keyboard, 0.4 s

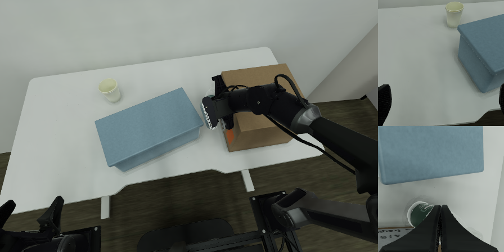R 65 494 328, -43 78 46, -28 -60 75, 0. L -341 444 32, -7 50 86, 100 -1 9, 100. Camera 688, 0 89 45, 100 0 0

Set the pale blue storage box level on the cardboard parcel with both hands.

R> a7 f41 w13 k2 q3 l4
